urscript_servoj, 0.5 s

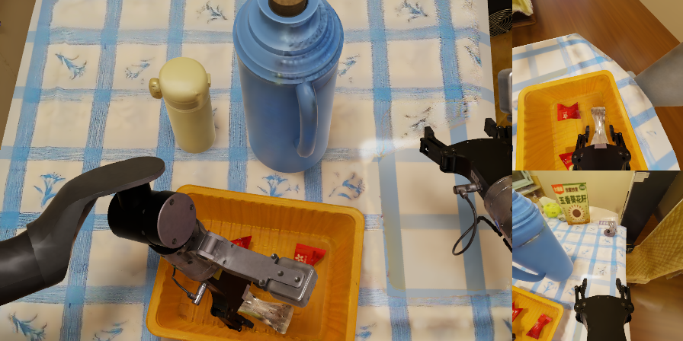R joints -6 19 0 -126 25 61 -7, 468 -236 184, 81 11 -57, 14 -99 0, 71. L joints -58 39 89 -100 -14 31 -57, 281 31 37, -22 -39 -89, -93 37 7, 50. Camera 149 -10 849, 38 4 -93, 1 -100 -4
servoj([-0.1090, 0.3284, 0.0061, -2.1928, 0.4437, 1.0725, -0.1266]) # right
rq_move(0) # right
servoj([-1.0040, 0.6791, 1.5498, -1.7488, -0.2360, 0.5354, -0.9980]) # left
rq_move(74) # left

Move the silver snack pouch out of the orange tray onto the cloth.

servoj([-0.9808, 0.6578, 1.5622, -1.7164, -0.2250, 0.5185, -0.9766]) # left
rq_move(79) # left
